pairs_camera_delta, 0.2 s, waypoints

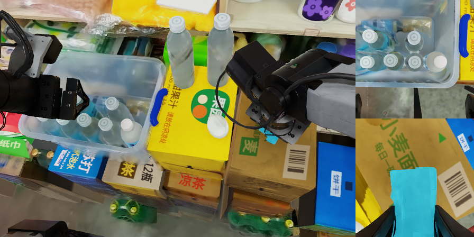R 213 4 532, 35 13 93, 74 57 -36, 37. L -223 -39 475, 18 0 98, 98 12 -18, 97. Camera 590, -10 -45 -89

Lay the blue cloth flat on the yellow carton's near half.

R: position x=-30 y=+2 z=+12 rotation rx=-0.2 ry=+1.2 rz=+1.3 grip=-4 | L: position x=+0 y=+0 z=+0 grip=+1
